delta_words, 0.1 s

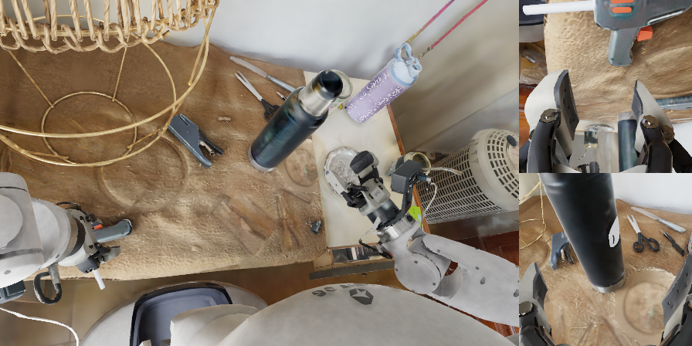R 378 512 275, -59 9 80, 80 17 57, 107. L -52 620 107, 32 93 15, -44 0 90, 49. Camera 705, 33 86 38, 93 -36 0

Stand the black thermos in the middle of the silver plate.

R left 36 up 13 away 9 tipaway 8 ccw 2 tipright 4 open 5 L right 0 open 1
